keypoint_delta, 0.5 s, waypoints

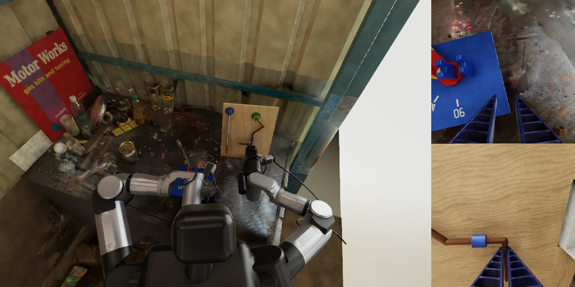R 174 922 738, 10 21 97, 0 98 -21, 7. L -27 941 501, 20 84 51, 92 2 -39, 26. Camera 1040, 0 78 63, 100 0 0

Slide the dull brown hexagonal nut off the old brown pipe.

R501503505498506499498492502 L500500500495500502504501498
